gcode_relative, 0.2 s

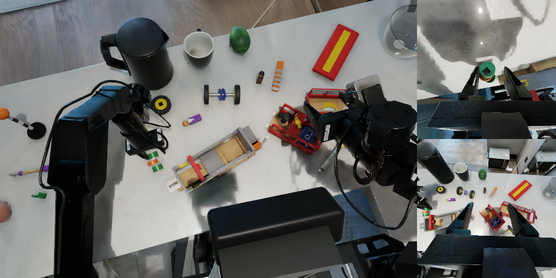R 343 -220 288, 83 7 -56, 8 -100 -1, 71. L 368 174 19, -32 -19 -93, 9 -98 18, 48. Camera 169 52 816, 26 -5 -96, -18 -98 0

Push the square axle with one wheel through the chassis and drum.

T1 G91 G1 X0.0 Y0.0 Z0.0 A0.0 B0.0 C0.0 S69.5
T2 G91 G1 X6.8 Y7.7 Z26.1 A0.1 B0.2 C-0.1 S48.9
